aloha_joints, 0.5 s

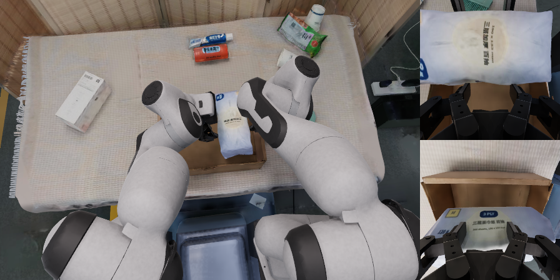R joints -7 -19 10 -155 29 133 26, 386 -175 195, 0 31 -95, -100 -3 -1, 60. L joints 39 -19 -72 -147 -69 136 65, 377 -50 176, 1 -47 -88, -100 0 -1, 60. Camera 9 -17 1184, 30 -2 -95, -9 -100 -1
[0.683, -0.332, -1.255, -2.562, -1.198, 2.373, 1.132, 0.70, -0.121, -0.333, 0.180, -2.699, 0.512, 2.316, 0.445, 0.71]

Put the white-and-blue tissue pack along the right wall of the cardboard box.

[1.047, -0.163, -1.714, -2.519, -1.095, 2.553, 1.041, 0.71, -0.046, -0.151, 0.155, -2.748, 0.745, 2.480, 0.258, 0.71]
